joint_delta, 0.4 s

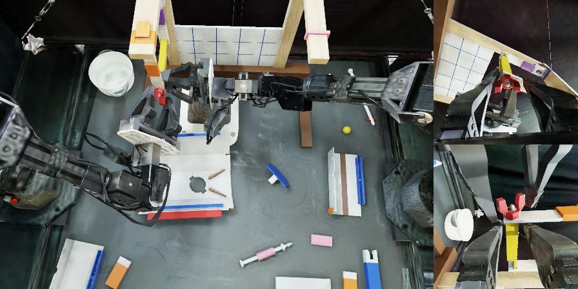R joints -27 29 6 -40 -42 -59, 194 157 210, 0 100 -2, -2 2 100, 32. L joints -12 12 37 80 100 101, 158 159 209, 100 4 4, -5 48 88, 49. Camera -183 23 836, 36 2 -93, 5 -100 0

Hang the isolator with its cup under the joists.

R465429633508452452506 L420526438403571467501
